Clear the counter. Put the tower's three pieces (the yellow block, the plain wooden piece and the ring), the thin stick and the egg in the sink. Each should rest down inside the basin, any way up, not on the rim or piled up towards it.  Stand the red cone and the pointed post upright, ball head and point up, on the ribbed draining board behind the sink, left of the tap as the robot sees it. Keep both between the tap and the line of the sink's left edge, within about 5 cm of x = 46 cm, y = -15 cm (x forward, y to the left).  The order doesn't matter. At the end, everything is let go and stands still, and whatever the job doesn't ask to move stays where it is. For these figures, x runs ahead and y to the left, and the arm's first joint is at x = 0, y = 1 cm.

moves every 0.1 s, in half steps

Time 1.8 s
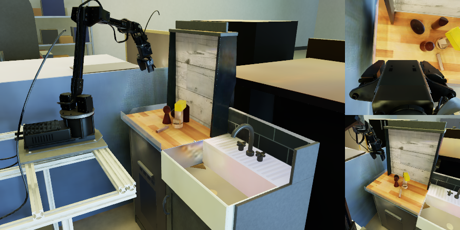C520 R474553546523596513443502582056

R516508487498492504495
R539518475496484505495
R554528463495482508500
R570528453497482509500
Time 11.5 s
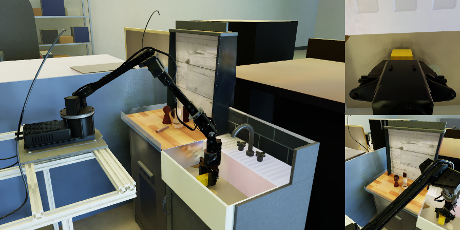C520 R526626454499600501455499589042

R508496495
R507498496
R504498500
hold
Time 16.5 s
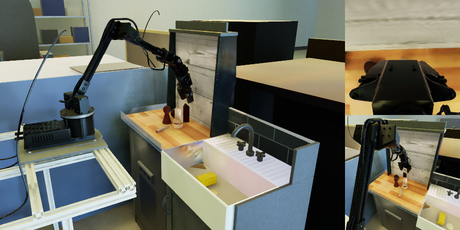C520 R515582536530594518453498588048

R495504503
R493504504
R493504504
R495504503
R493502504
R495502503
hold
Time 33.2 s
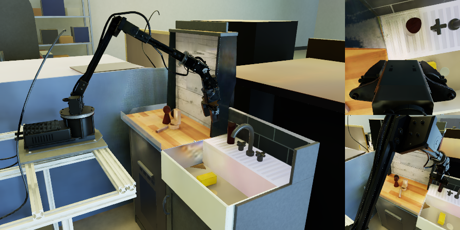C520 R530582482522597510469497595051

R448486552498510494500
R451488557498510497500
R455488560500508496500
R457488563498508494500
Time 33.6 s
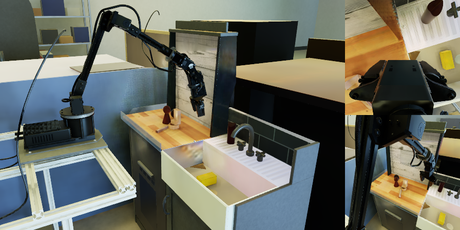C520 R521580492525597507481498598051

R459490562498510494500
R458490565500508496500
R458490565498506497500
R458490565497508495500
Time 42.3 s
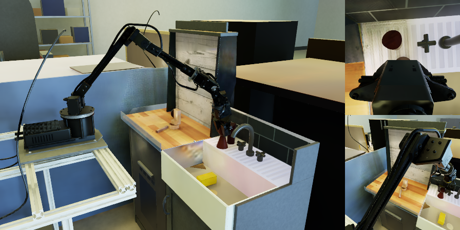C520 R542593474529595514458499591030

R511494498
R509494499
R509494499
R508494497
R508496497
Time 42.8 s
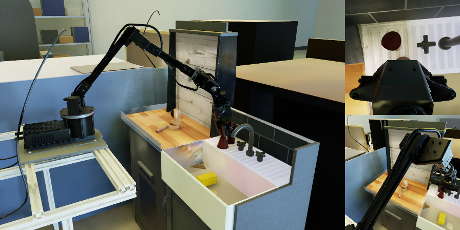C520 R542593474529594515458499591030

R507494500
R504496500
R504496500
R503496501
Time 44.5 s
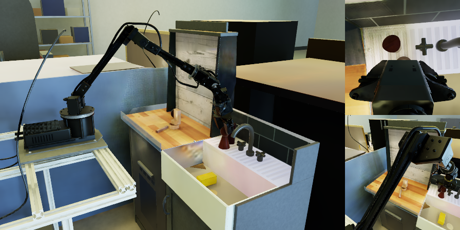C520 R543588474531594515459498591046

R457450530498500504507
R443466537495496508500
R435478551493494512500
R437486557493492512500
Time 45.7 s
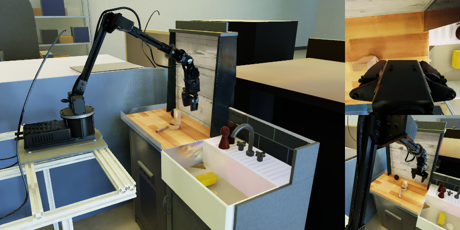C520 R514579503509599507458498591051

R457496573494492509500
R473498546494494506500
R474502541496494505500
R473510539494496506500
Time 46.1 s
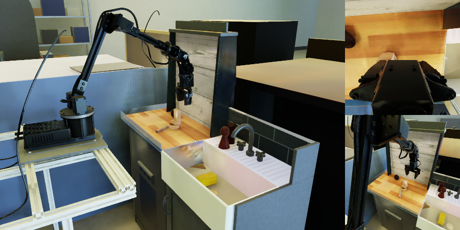C520 R509577513505600506457497590051

R473508539494496506500
R475514535494496506500
R480516527494496506500
R482518521496496505500
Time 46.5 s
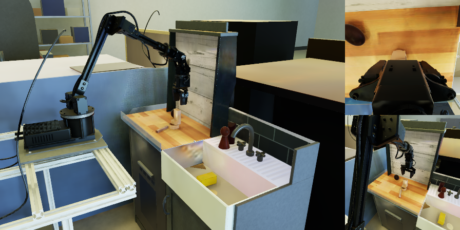C520 R506579518502600503455498589051

R488514515
R491514508
R494516506
R494518506497500502500
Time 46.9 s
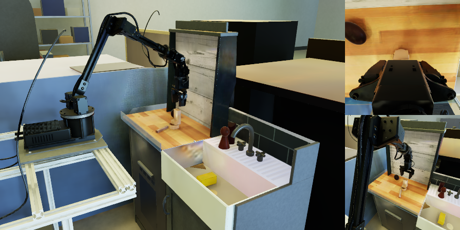C520 R505581519500600502455498589051

R492522505
R491520508
R494514506
R495508503
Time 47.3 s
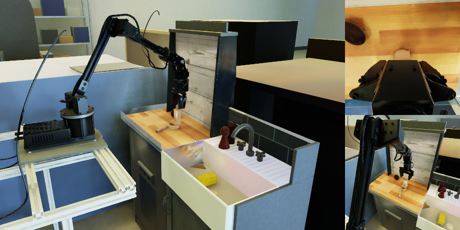C520 R504583520500600502455498589051

R495504503
R495504503
R497506502
R497504502
hold
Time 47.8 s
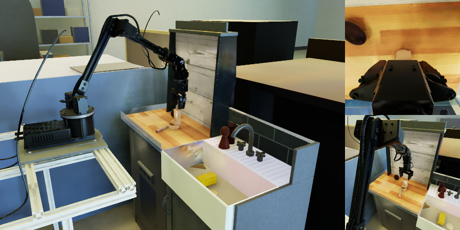C520 R504584520500600502455498589051

hold
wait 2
R500512500
R499524498
R497530495
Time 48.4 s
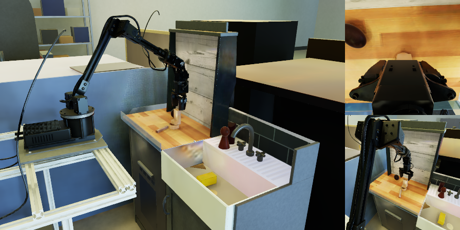C520 R505586521501600503455498589051

R496528493
R495524496
R497514495
R497512495
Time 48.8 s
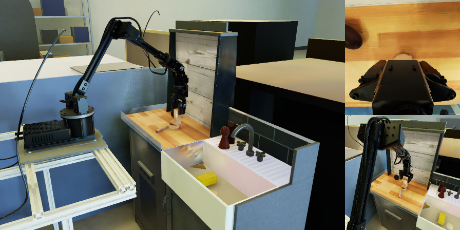C520 R504590520501600502455498589051

R497514495
R495518496
R497518495
R498514497
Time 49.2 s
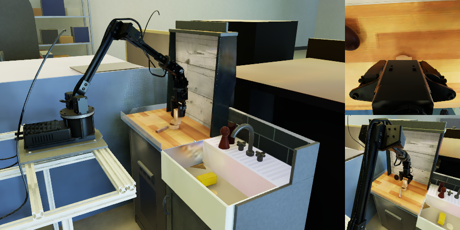C520 R504592520501600502455498589051

R498508497499500503460
R498502497499498503460
R499502498499500503463
R498500497499500503471
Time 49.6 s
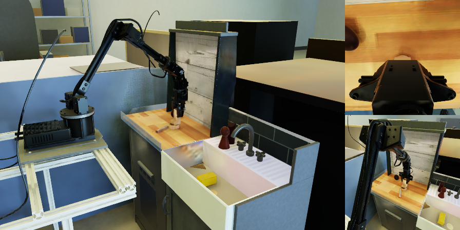C520 R504593520501600502455498589029

R498502497498500501471
R500500500500500500471
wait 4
R499482498
R502462499
R510456475500508500490
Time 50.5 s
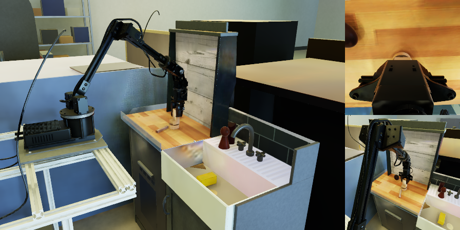C520 R503591519499600501455499589029

R520454456502514499490
R528468439502520499490
R532484427502524499490
R532496425501524497490
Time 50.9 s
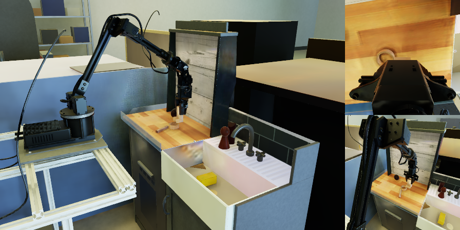C520 R507587509498600500465499594029

R532498427501524497490
R530500428502526499490
R531502426502526499490
R531502426501526497490
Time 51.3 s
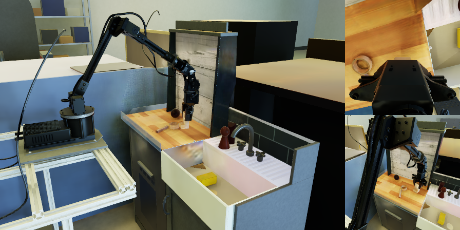C520 R512589496498600500479499598029

R531504426501526497490
R529506427501526497490
R531510426501526497490
R524522430502526499490
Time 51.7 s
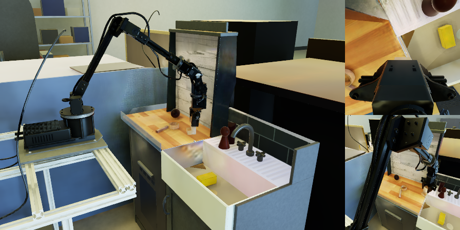C520 R518590484501600501494499600029

R523532433500526500490
R518544443500526500490
R512554452500526500490
R507560460500524500490
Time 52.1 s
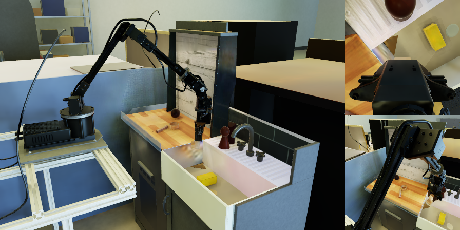C520 R520599474500600501509499600029

R504566466500524500490
R503562475500522500490
R501552480500520500490
R502540484500516500490
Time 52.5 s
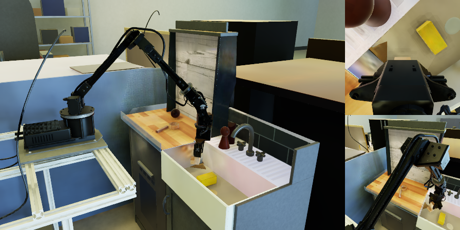C520 R520611470499600500522500597029

R505530490500510500490
R507524493501506497490
R507520493
R505512492
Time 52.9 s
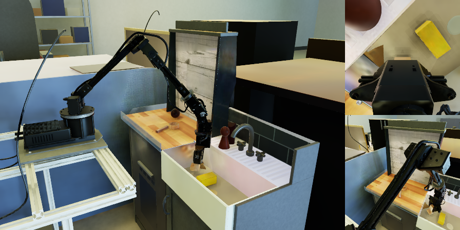C520 R520616470499600500524500597029

R506508494
R507510496
R508512497
R505514497
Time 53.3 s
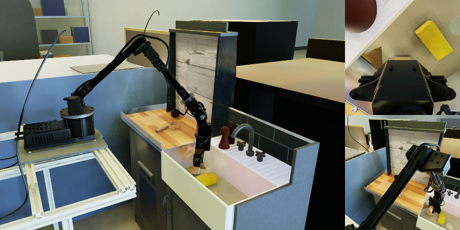C520 R520619469499600500525500597029

R507512496
R509504496501504497515
R507498496501504497515
R507498496501504497512
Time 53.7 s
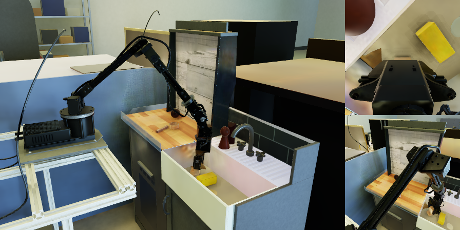C520 R520620469499600500525500597042

R507498496
R507498496
R505498497
R505498497
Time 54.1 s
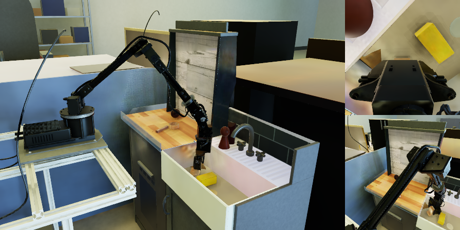C520 R521620469499600500526500597043

R503498498
hold
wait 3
R501474502
R501452502
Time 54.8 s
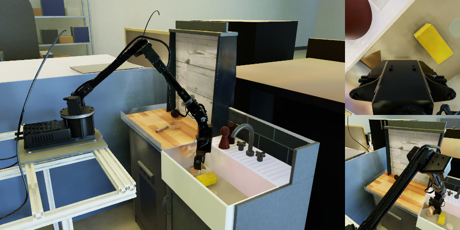C520 R522618469500600500526500596043

R497424509500496500513
R499398520500492500513
R489412538500490500507
R484434553499488498500
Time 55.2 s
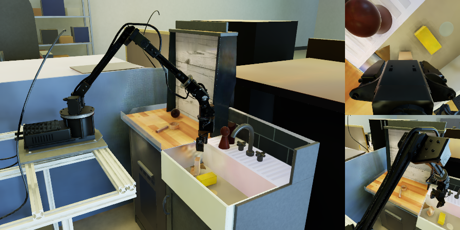C520 R522602471502600501525499597055

R470460572499486503500
R466472577499484503500
R464480578498484501500
R463484579498486501500
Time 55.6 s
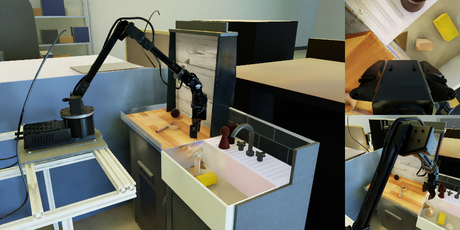C520 R518597485502600501520499598055

R463484579499486503500
R460486578499484503500
R460488575498486501500
R460488575498486501500
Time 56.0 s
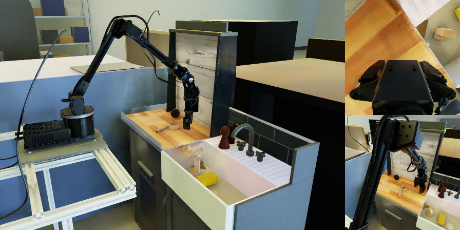C520 R512595498502600501514498599055

R458490575499486503500
R459488576498486501500
R472492549498488501500
R474498545498488501500
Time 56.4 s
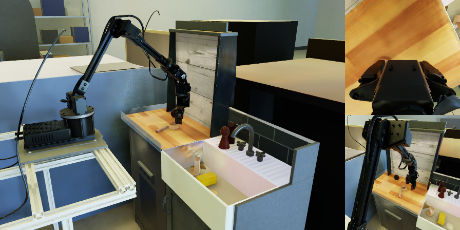C520 R505594509500600501508499600055

R476500544498490501500
R478500543498492501500
R477506538498490501500
R479514530499492503500
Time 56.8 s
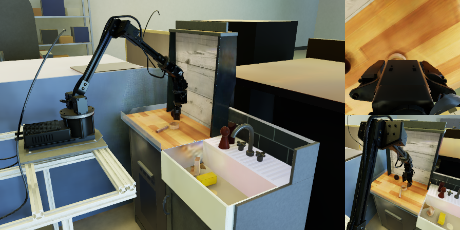C520 R503593516501600502505498600055

R484516522498494504500
R488510515497494502500
R489510512
R489514509
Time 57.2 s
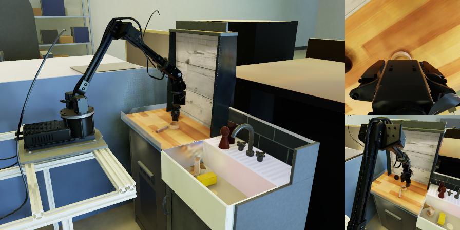C520 R502595518500600501503499600055

R492520505
R490518506
R493516507
R493510507
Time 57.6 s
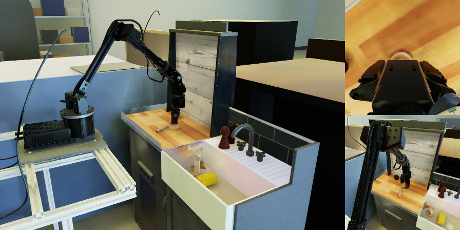C520 R501598518500600500503500600055

R492506505
R493504504
R495504503
R493502504
R495502503
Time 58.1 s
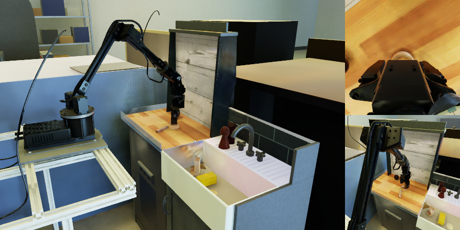C520 R501598519500600500503500600055

R496502500
hold
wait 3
R500508500
R500516500
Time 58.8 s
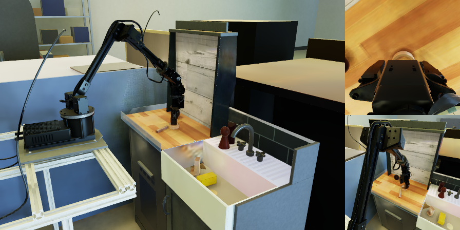C520 R501599519500600500502500600055

R500518500
R499512498
R498510501
R501512502
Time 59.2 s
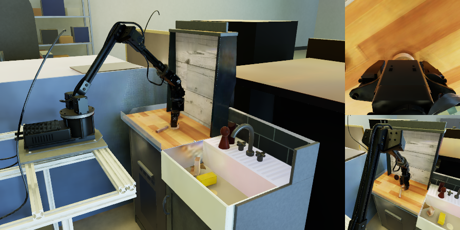C520 R501602519500600500502500600055

R498516501
R499516498
R500510500
R500504500500498500460
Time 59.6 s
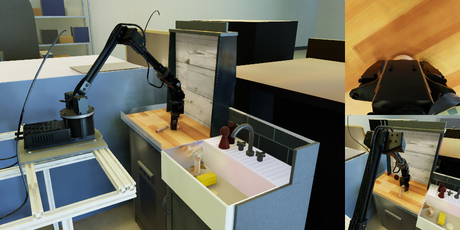C520 R500604519499600500502500600048

R500502500500500500460
R500500500500500500460
R500498500502500499460
R500498500502500499460
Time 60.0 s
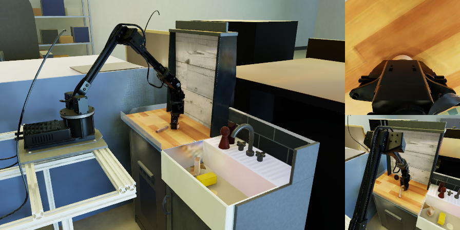C520 R501604519500600500502500600040

R503498501500500500460
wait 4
R499482498
R501462497
R503460475500496500490
R511454455503492498490
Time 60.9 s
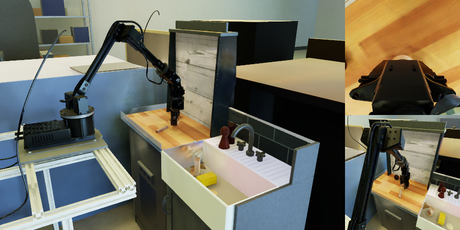C520 R500599518500600501497499600040

R512468438502490499490
R521484422500494500490
R522492419500494500490
R520496420501492497490
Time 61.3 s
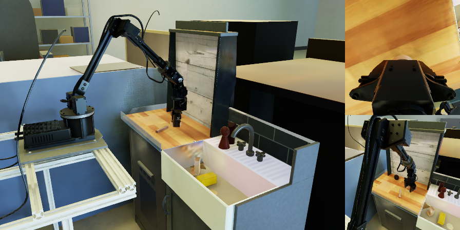C520 R502597504499600500487500599040

R518498422501494497490
R520498420502494499490
R520500420500492500490
R519502419500494500490
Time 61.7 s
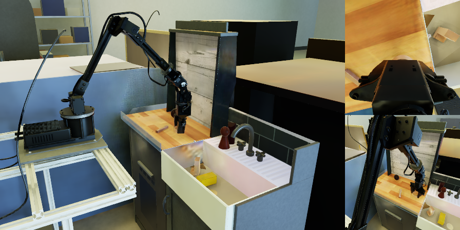C520 R505598491499600500477500597040

R517502420501494497490
R517504420501494497490
R516506421500494500490
R515510419500494500490
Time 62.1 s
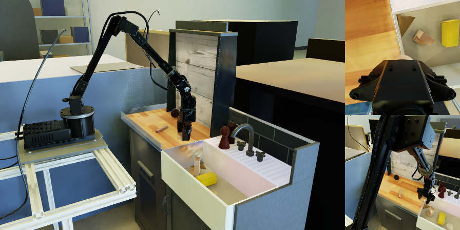C520 R508599477500600501468499595040

R511522424500494500490
R507532426500494500490
R502546432501492502490
R499552436499494503490
